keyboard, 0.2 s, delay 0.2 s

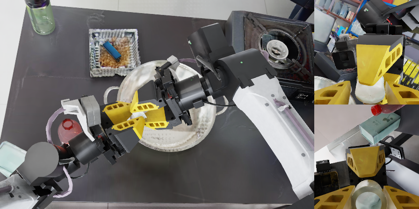R 50 593 252, -85 45 -25, 52 78 -35, 28. L 40 597 249, 80 -26 54, 37 -49 -79, 37. Camera 861, 13 90 41, 99 -14 0

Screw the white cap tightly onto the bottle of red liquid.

R> d1 x11 L> d1 s1 x37
